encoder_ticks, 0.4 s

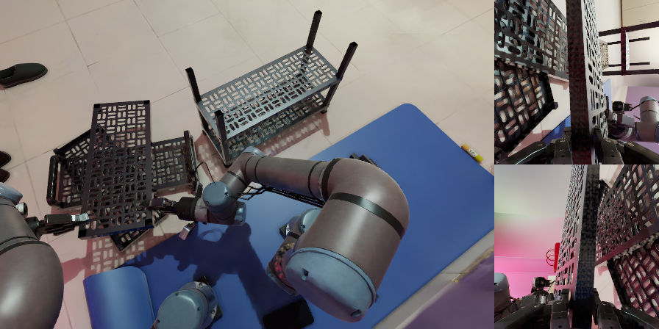R joints 112 -90 137 -37 61 86, 339 197 183, 61 78 -15, -9 -12 -99, 29. L joints 119 -67 94 -62 -135 245, 392 386 206, -17 -90 -41, -9 -40 91, 29. Camera -2 24 1003, 34 -20 -92, -51 -86 0
3327,1021,3609,1630,2747,3021,29,3400,1283,3116,1341,511,4837,29

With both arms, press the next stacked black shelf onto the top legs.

3380,1012,3600,1596,2819,3078,0,3404,1299,3044,1433,530,4860,0
